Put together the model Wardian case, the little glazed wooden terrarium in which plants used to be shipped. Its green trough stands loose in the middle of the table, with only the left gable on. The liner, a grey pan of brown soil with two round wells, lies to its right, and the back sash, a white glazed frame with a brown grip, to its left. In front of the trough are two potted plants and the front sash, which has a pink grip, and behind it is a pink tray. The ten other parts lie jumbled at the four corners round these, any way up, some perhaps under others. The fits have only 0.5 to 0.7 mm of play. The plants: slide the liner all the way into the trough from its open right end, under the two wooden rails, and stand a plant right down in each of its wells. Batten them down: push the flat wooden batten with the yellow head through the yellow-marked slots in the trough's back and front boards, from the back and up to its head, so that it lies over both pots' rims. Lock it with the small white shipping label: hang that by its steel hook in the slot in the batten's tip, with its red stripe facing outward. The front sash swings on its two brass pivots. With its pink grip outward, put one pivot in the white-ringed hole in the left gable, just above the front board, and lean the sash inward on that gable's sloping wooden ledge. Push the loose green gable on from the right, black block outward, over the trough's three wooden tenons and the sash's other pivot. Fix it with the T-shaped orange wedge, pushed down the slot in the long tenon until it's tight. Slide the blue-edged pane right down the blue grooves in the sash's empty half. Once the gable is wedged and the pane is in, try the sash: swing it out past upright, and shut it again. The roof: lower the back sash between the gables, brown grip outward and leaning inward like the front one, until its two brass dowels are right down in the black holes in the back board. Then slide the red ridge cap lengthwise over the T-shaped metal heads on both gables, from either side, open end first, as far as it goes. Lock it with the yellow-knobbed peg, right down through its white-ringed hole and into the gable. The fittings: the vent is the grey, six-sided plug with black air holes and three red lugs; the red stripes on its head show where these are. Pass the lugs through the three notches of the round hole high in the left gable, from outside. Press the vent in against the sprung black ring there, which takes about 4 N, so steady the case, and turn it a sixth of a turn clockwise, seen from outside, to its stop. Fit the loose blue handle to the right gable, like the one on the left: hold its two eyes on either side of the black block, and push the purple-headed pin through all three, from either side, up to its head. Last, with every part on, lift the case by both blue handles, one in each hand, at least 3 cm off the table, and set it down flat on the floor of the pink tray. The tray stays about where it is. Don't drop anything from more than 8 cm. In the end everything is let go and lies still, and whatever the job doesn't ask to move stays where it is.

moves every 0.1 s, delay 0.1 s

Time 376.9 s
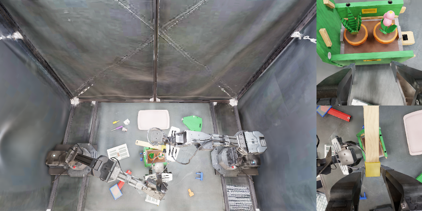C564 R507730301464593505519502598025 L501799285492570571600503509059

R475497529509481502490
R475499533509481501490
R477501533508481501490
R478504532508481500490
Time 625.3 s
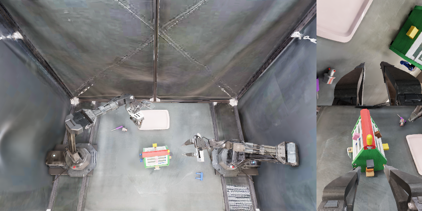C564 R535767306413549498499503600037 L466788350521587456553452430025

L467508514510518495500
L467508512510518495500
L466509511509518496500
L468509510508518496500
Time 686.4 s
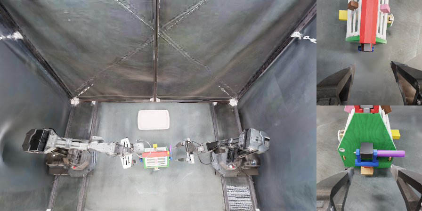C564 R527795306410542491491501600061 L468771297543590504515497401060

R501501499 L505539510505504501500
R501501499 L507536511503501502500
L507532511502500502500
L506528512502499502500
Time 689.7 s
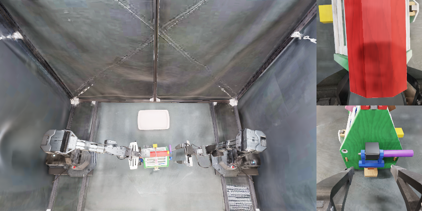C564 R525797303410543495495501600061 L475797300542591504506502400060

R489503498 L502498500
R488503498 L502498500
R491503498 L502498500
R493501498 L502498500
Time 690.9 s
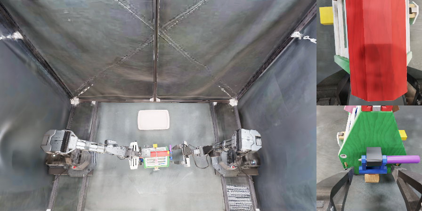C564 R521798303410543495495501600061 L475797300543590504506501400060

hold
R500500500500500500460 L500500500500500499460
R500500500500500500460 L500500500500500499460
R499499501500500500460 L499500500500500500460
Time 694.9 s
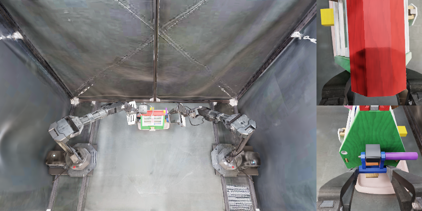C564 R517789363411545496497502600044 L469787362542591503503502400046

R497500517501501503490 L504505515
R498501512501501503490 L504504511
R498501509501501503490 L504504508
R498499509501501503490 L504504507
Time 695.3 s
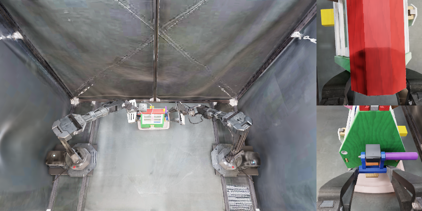C564 R516793367411545496497502600044 L469790366542591503503502400046

R498497509501501503490 L503505507
R497498509502501503490 L503504507
R497498508502501503490 L503505506
R497495506501501503490 L503502504
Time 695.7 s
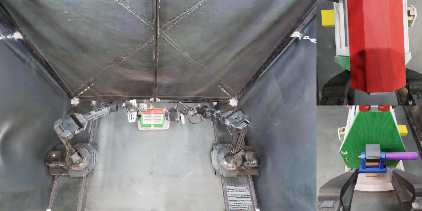C564 R517796368411546496497502600044 L469792367542591503502502400046

R496492505501501503490 L503500503
R496490505501501504490 L503498503
R497491505501501503490 L502498503
R497490504501501503490 L502497503
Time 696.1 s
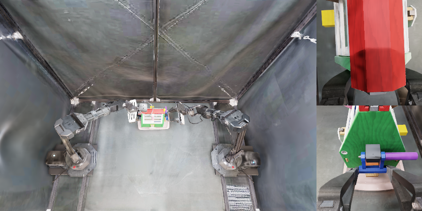C564 R517797369411546497498502600044 L469793368542591503503502400046

R496490504502501503490 L503497502
R497491503501500503490 L502499501
R498492502 L503498501
R499495502 L503498501
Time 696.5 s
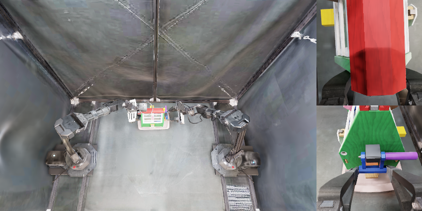C564 R516796370410544497498502600044 L469793368543590503504501400046

R499496501 L503498500
R498497500 L502498499
R498497500 L502499499
R499498499
R499499499 L502499500
R499499499
R499499499
R499499499
R499499499 L501499499
R499499499
R499499499
R499499499
hold
R502501498 L503502499
R504503497 L505503498500501500490
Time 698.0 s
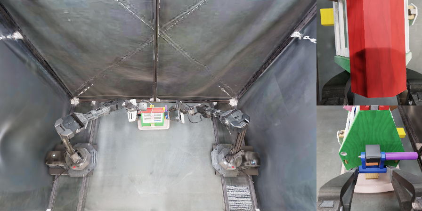C564 R516795371410543498498501600044 L469793369543590503504501400046

R505505497500501500490 L506505498
R505508497 L505506498
R504511497 L504507498
R503513496 L503508498
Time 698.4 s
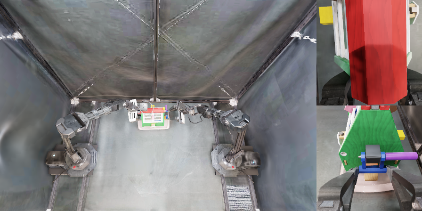C564 R517795371409542499498500600044 L470795369543590503503502400046

R503513496 L503506497
R503513495 L501504495
R503514495497500498490 L501503496
R503514495497500498490 L500503495
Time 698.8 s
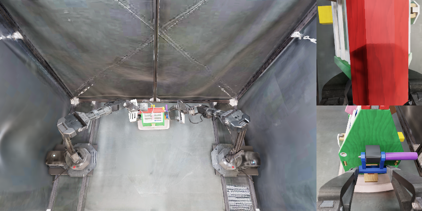C564 R517795371409541500499498600044 L470796370543590503503502400046

R503514494497500498490 L500503495
R502513494497500498490 L500503495
R502511495497500498490 L500502495
R501507497 L499503496
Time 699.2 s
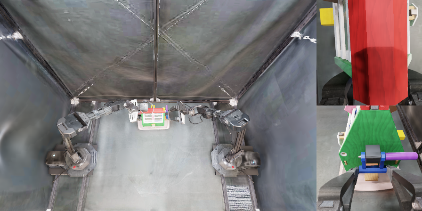C564 R517797371409542499499500600044 L471796369544590503503502400046

R501505498 L499502498
R501503499 L499501498
R501503498 L498501498
R501502498 L499501498
R501502499
R501502499 L499501498
R501503499
R501502499 L499501498
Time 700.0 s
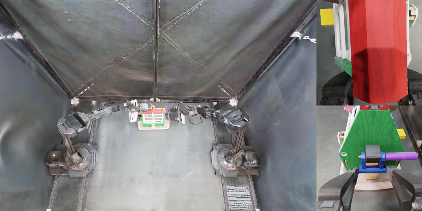C564 R517797370409542499499501600044 L471796369544590503503502400046

R501502499 L499501498
R501502499
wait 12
L500500501
L500499501
R500500500500500500517 L501499501500500500516
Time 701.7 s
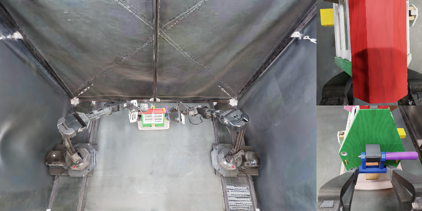C564 R517798370410543499499501600044 L471796369543590503504502400046

R500500500500500500517 L500499501500500500516
R500500501501500500514 L501499501500500500513
R501497504 L500498506
R501497505 L499499507
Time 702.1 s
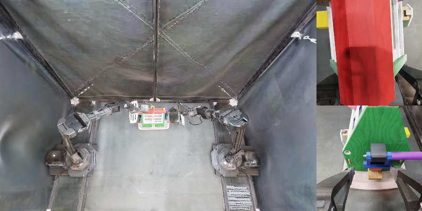C564 R517799368410544497497501600059 L471796367543590502502501400060

R502497506 L499498507
R502498505 L499498507
R509493504 L497492507
R517488504 L494486505
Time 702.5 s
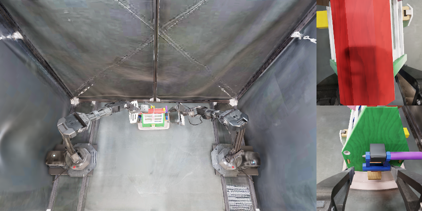C564 R518799369410544498498501600059 L471796367543591502501501400060

R524476503 L491476505
R527467503 L490468505
R524466501 L490463505
R520470501 L489460505
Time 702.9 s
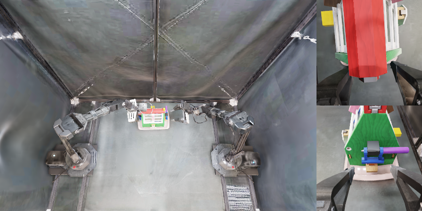C564 R525792370410543498499501600059 L469790367542591501501501400060

R512481499 L492469505
R505489500 L494479504
R502495500 L496486504
R501496499 L496488504
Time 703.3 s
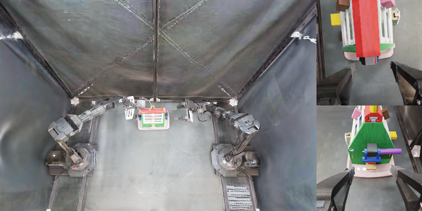C564 R529787370410543498498501600059 L466781367542591501501501400060

R501496500 L497487505
R501496500 L497491505
R501497501 L498493505
L498495505
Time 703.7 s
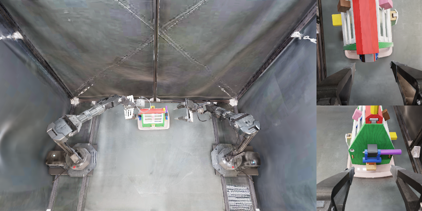C564 R529786370410543498498500600059 L466779367542591501501501400060

L499495505
L499496505
L499495505
L499496504
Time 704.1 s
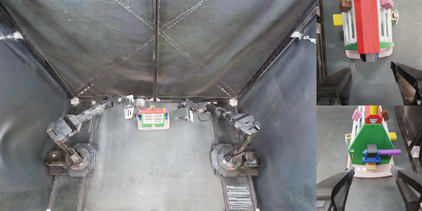C564 R529786370410543498498500600059 L466778368543590502502501400060

L499498502
hold
hold
hold
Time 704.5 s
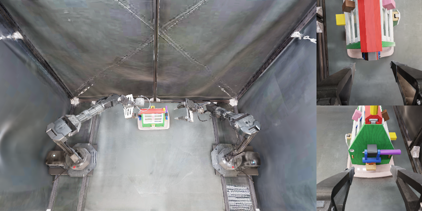C564 R529786370410543498498500600059 L465777368543590502503501400060

hold
hold
hold
hold
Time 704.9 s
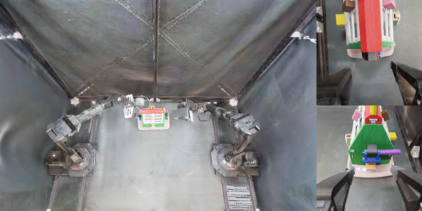C564 R529786370410543498498500600059 L465777368543590502503501400060

hold
hold
hold
hold
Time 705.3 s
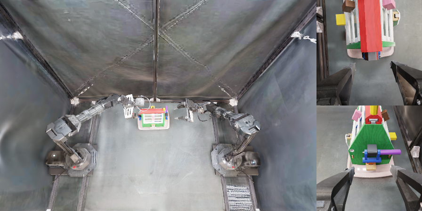C564 R529786370410543498498500600059 L465777368543590502503502400060

hold
hold
hold
hold
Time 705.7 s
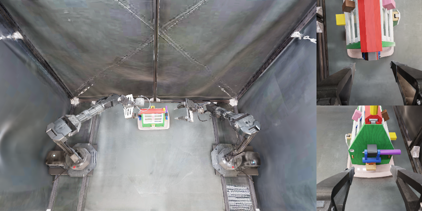C564 R529786370410543498498500600059 L465777368543590502503502400060

done
